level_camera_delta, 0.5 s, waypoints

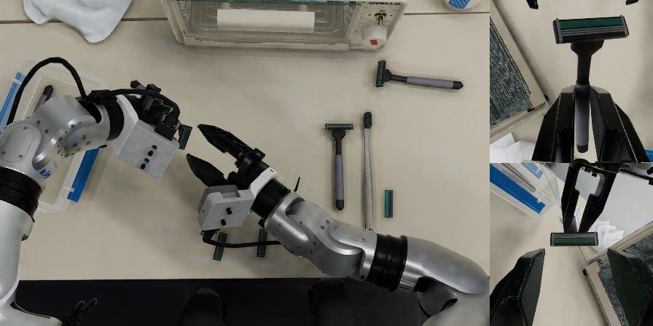R -87 746 149, -78 13 62, 36 -71 60, 48. L -137 758 196, 48 83 28, -53 53 -66, 11. Camera 842, -4 99 17, 100 4 0

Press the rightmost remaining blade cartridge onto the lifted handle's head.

R507505511514492447501 L528500524475453486489
